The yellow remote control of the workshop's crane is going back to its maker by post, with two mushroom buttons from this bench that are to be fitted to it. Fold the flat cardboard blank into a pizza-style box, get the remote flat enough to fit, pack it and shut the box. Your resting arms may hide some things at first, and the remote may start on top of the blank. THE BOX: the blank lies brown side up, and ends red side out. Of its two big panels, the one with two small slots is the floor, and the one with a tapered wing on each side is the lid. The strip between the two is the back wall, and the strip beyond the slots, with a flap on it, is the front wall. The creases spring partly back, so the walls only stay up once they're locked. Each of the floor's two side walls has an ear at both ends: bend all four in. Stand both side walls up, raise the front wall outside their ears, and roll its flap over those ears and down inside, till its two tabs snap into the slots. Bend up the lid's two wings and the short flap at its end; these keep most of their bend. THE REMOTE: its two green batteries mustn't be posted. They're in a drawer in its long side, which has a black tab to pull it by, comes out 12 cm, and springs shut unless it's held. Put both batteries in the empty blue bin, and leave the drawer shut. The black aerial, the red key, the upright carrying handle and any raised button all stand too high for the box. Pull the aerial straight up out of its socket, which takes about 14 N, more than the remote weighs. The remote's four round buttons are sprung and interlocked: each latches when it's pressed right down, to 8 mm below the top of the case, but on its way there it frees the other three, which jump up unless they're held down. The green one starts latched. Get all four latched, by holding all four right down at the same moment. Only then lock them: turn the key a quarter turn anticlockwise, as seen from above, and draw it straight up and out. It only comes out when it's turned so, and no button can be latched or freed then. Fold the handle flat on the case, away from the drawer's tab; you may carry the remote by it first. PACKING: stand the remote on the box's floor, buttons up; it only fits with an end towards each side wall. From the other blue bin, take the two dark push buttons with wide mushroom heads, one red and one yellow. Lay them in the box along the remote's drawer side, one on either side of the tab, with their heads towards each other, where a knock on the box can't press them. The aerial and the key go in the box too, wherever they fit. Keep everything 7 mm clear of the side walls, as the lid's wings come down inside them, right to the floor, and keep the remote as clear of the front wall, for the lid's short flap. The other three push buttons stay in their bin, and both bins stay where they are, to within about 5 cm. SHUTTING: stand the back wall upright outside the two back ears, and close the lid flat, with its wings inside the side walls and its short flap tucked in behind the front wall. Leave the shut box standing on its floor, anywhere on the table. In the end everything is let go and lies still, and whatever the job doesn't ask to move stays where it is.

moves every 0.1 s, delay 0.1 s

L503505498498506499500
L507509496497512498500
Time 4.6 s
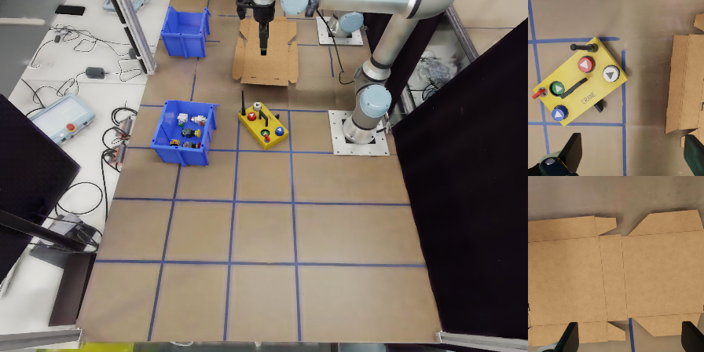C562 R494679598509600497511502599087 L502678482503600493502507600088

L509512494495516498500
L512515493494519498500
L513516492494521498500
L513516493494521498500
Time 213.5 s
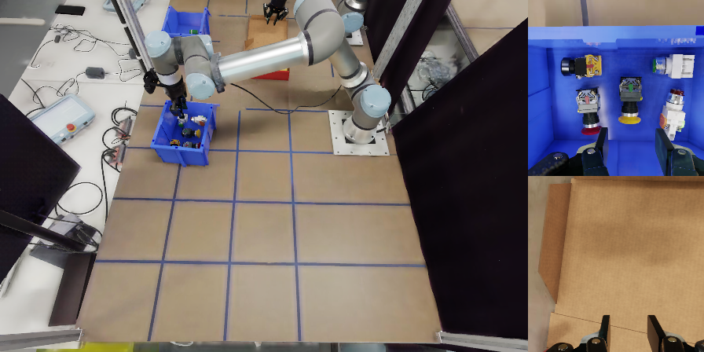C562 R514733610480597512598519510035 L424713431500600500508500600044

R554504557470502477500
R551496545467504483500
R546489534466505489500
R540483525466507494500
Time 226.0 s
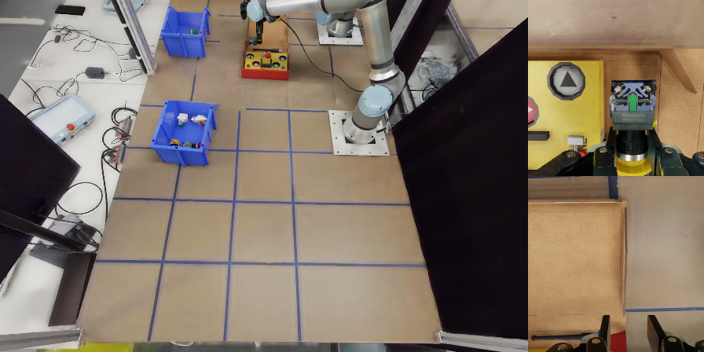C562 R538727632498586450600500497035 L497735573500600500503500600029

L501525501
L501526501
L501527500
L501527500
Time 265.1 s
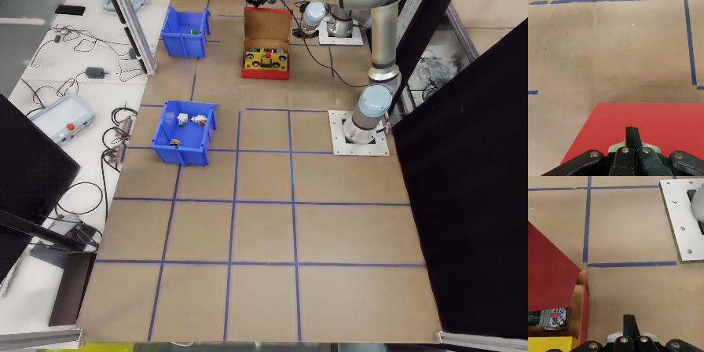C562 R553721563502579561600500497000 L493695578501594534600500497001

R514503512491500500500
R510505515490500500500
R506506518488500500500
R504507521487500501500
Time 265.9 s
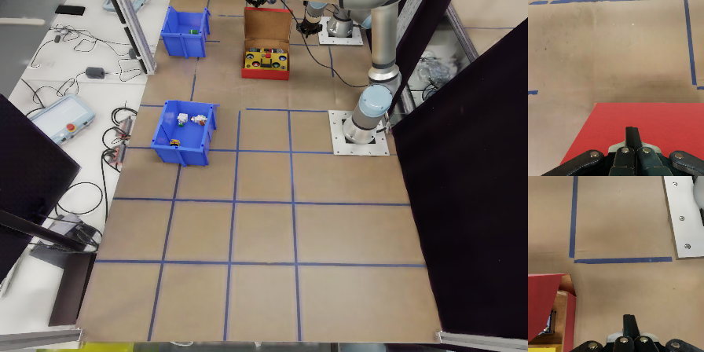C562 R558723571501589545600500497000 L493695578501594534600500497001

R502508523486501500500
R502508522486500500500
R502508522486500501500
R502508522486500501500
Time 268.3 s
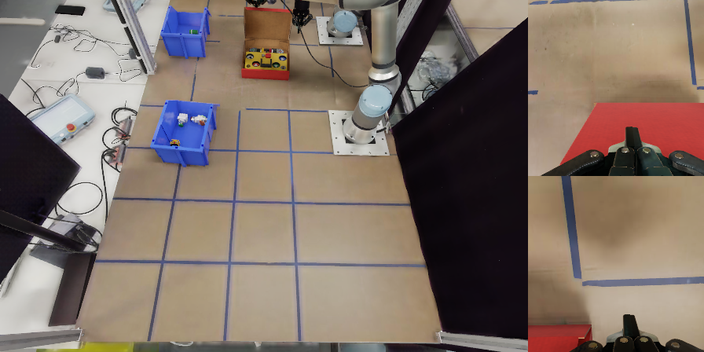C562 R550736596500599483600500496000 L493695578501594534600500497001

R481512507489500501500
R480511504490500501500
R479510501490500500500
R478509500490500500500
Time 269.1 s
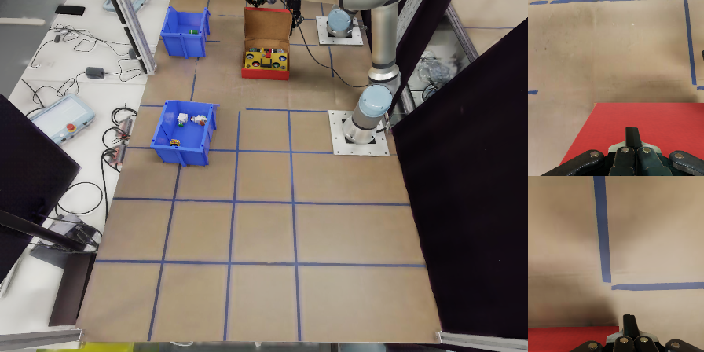C562 R539742598499594465600500497000 L493695578501594534600500497001

R476508499491500501500
R477507499491500501500
R478507499491501500500
R479506499492501500500
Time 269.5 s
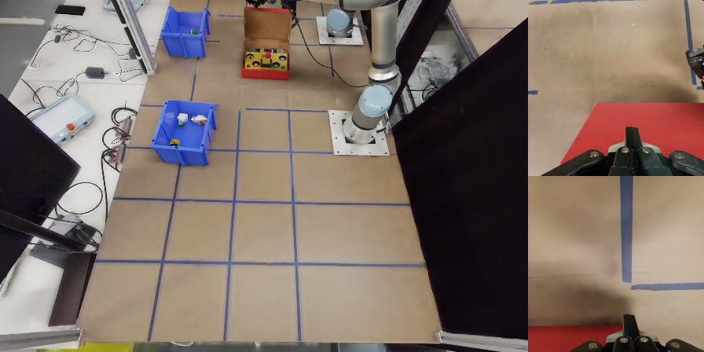C562 R535743597499591459600500497000 L493695578501594534600500497001

R482506499493501500500
R483505499493500501500
R485505499494500501500
R486504499494500501500
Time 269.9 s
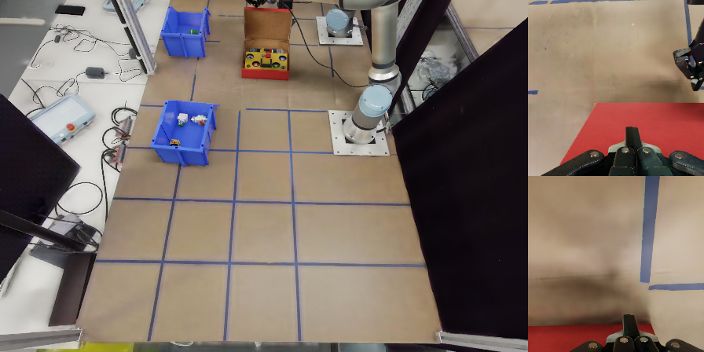C562 R530745597499588453600500497000 L493695578501594534600500497001

R487504499495500500500
R488504499495500500500
R489503500496500500500
R490503500496500500500
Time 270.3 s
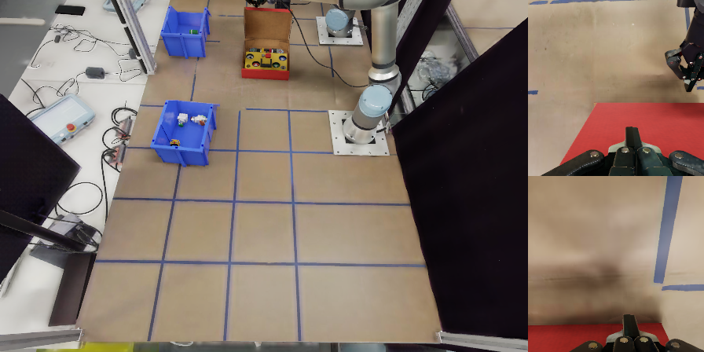C562 R527746597499586450600500497000 L493695578501594534600500497001

R491502500497500501500
R492502500497500501500
R492502500
R493502500497501500500
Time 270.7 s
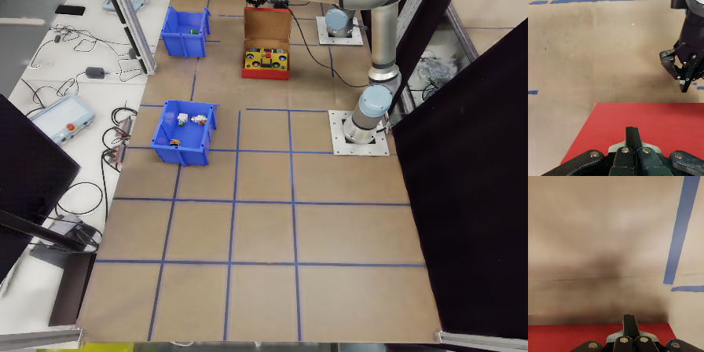C562 R525747597499585447600500497000 L493695578501594534600500497001

R494502500
R494501500
R495501500498500500500
R495501500
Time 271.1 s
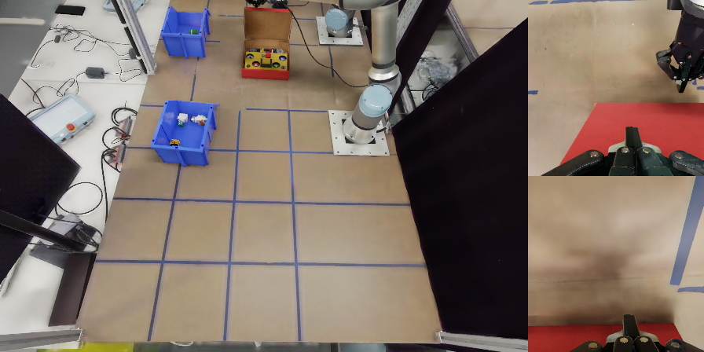C562 R524747597498584446600500496000 L493695578501594534600500497001

R495501500
R495501500498500501500
R495501500
R495501500
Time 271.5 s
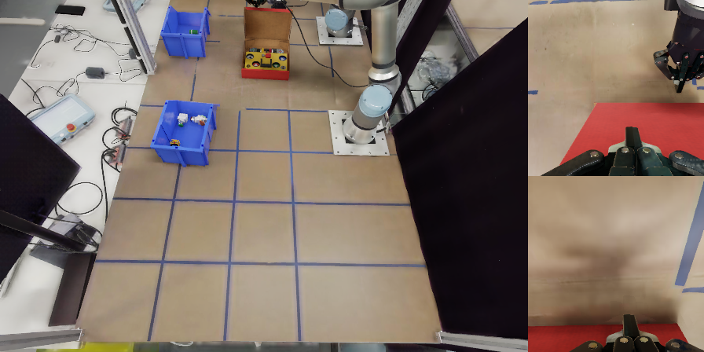C562 R523747596498583445600500497000 L493695578501594534600500497001

R496501500498500500500
R496501500
R496501500498500500500
R497501500
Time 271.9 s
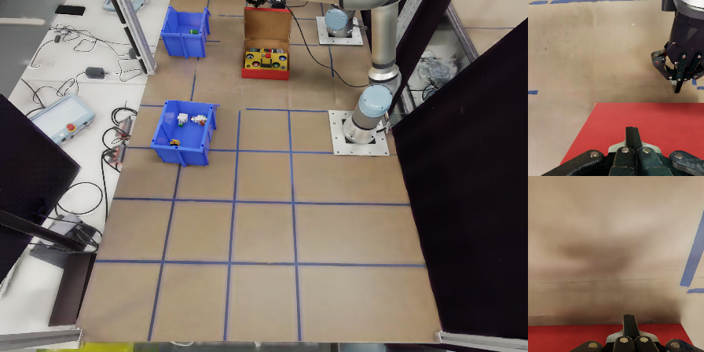C562 R522748596498583444600500497000 L493695578501594534600500497001

R497500500
hold
hold
hold
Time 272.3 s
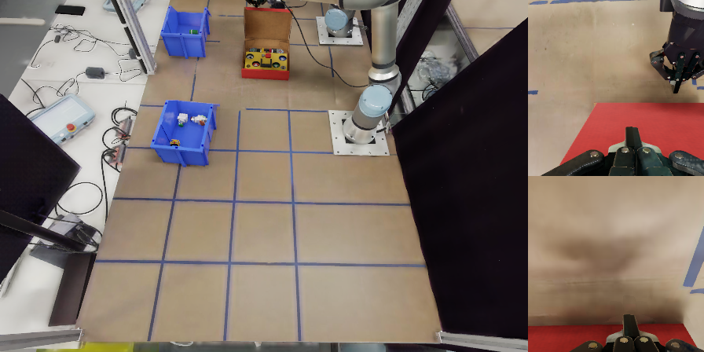C562 R521748596498582443600500497000 L493695578501594534600500497001

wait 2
R500499497 L501502495
R500499494 L502503489
R500498491 L503505484
R500497489 L503506479
R500497488 L503506477
R500497487 L503507476
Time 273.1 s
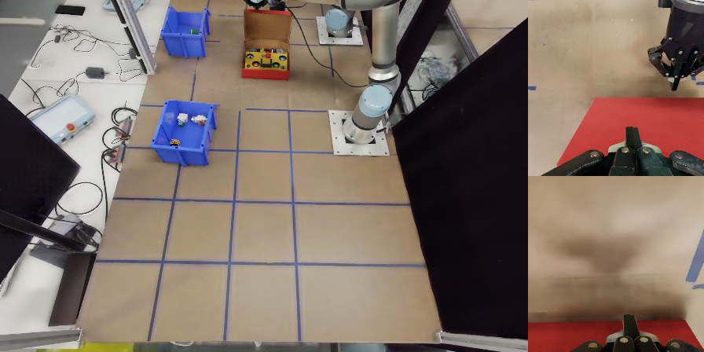C562 R521747595498582443600500497000 L494696575501594534600500497001

R500497487 L503507476
R500497487 L503506477
R500498489 L505508478
R500498492 L506509479
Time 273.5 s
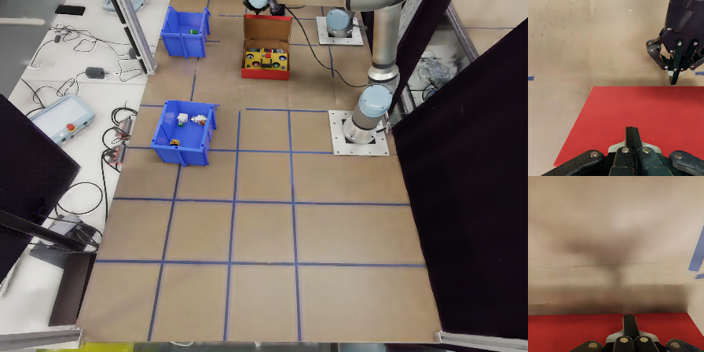C562 R521747592498582443600500497000 L494698569501594534600500497001

R501499494 L507511479
R501499496 L507512480
R501499497 L508512480
R501499497 L508513480
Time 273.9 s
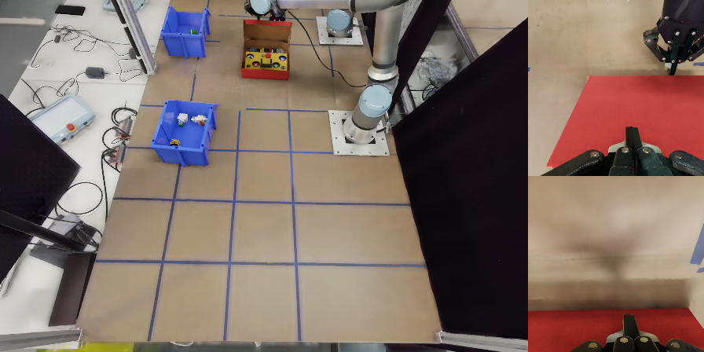C562 R520746590498582443600500497000 L496700564501594534600500497001

R501499497 L508512480
R501499497 L507513481
R500499497 L506515482
R500500497 L505516482
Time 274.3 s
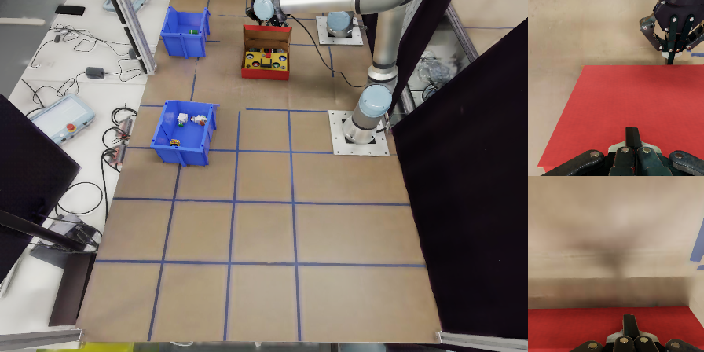C562 R521746590498582443600500497000 L498703560501594534600500497001

R500500497 L505517482
R500500498 L505517482
R500500498 L505517482
R500500498 L505515484
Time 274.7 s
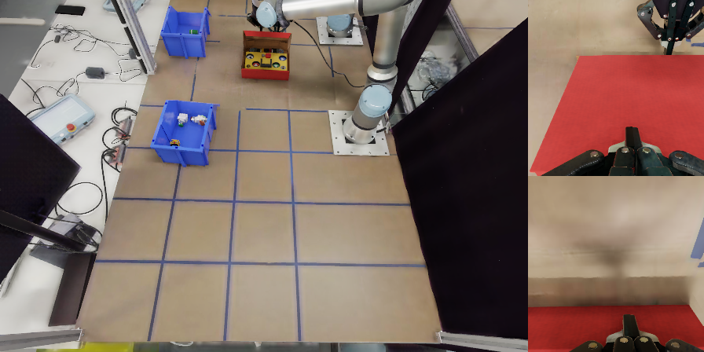C562 R521746589498582443600500497000 L499707556501594534600500497001

L505516485
L505517486
L505518486
L505519487
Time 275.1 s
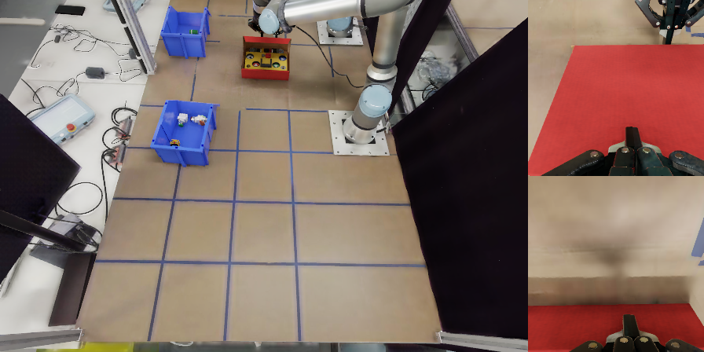C562 R521746589498582443600500497000 L500711552501594534600500497001

L505520487
L505520487
L504519488
L505519489
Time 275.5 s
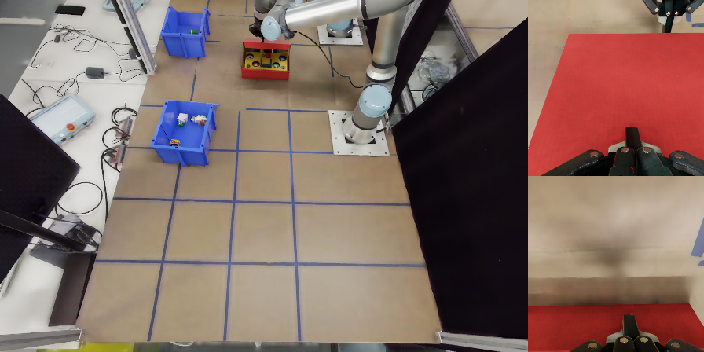C562 R521746589498582443600500497000 L502716549501594534600500497001

L505520489
L505521490
L505522490
L505522491
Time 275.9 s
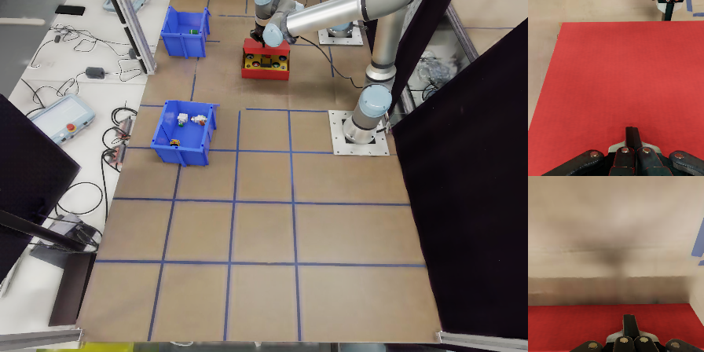C562 R521746589498582443600500497000 L503720546501594534600500497001

L505523491
L505522492
L504521493
L504519494
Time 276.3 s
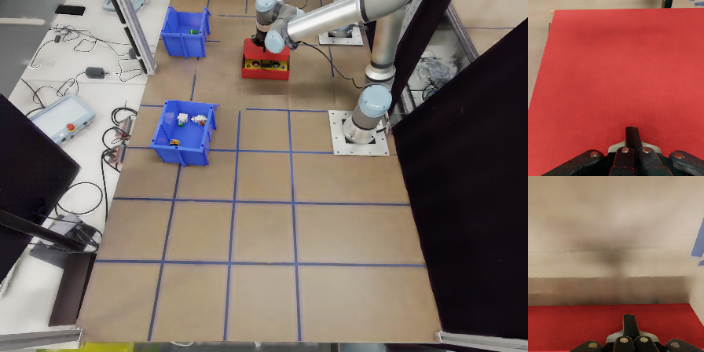C562 R521746589498582443600500497000 L504725544501594534600500497001

L503518495
L502517496
L502516497
L502514497
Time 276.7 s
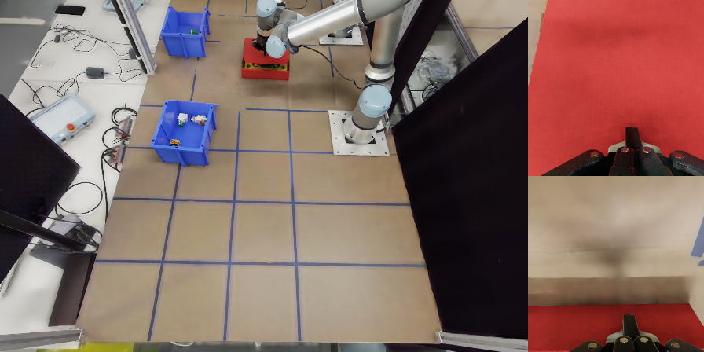C562 R521746589498582443600500497000 L505730543501594534600500497001

L502513497
L501512497
L501510498
L501509498
